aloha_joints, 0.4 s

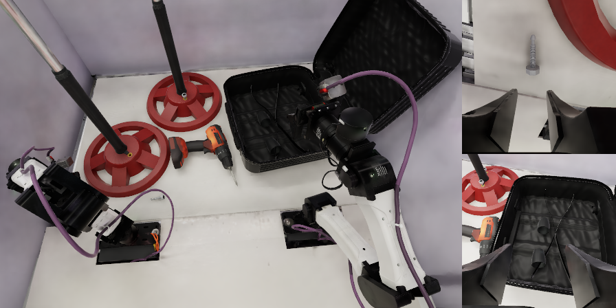R joints 13 30 55 -37 -3 0, 212 -244 331, 94 27 -20, 28 -96 0, 67. L joints 56 75 44 -51 7 39, 108 472 55, 18 4 -98, 29 -96 1, 37. Camera -200 -33 870, 49 -2 -87, -7 -100 -2
[0.982, 1.308, 0.761, -0.885, 0.126, 0.679, 0.39, 0.230, 0.527, 0.966, -0.643, -0.050, -0.001, 0.71]

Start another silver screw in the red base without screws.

[0.966, 1.358, 0.684, -0.748, 0.132, 0.717, 0.38, 0.230, 0.527, 0.966, -0.643, -0.050, -0.001, 0.72]
